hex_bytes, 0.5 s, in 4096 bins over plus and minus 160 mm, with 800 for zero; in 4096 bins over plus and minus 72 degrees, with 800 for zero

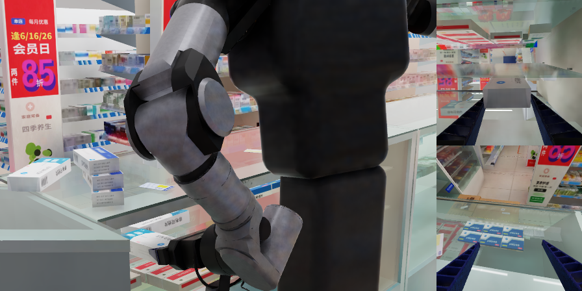R 343 87 1511, -68 55 49, 58 -1 82, 103. L -98 403 939, -62 34 70, -74 1 -67, 73. Camera 297, 0 21 98, 100 0 0

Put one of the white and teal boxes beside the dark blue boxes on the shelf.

8008008008008008000007F57EF8018067D48007CD
